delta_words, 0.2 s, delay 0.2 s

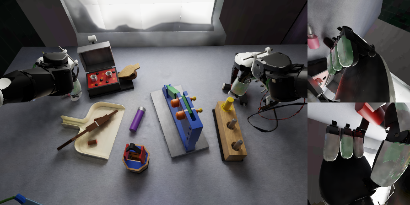R 242 485 386, -65 74 17, -30 -4 -95, 36, tips 47 102 70, 48 41 73, 23 73 8, 36 71 -7, 49 71 -22. L -300 486 391, 22 97 13, -56 1 83, 39, tips 27 -106 77, 27 -39 80, 18 -73 13, 35 -70 1, 50 -70 -13. Camera 500, -3 82 57, 100 4 0

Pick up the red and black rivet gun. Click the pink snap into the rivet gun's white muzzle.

R right 1 down 3 tipaway 0 close 36t500495499i500505499 L left 2 down 3 near 1 tipaway 0 close 39t501507499i500493498
